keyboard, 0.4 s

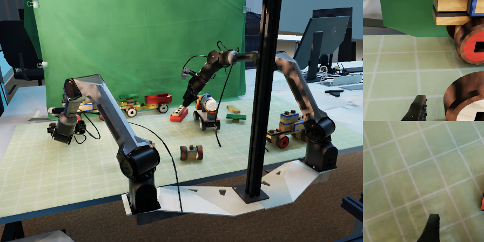R 20 381 1235, -56 82 7, 3 -6 100, 72. L -472 467 1145, -26 24 93, 96 2 27, 78. Camera 499, 0 36 93, 100 0 0

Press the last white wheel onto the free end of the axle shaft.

R> x1 L> a2 f1 w6
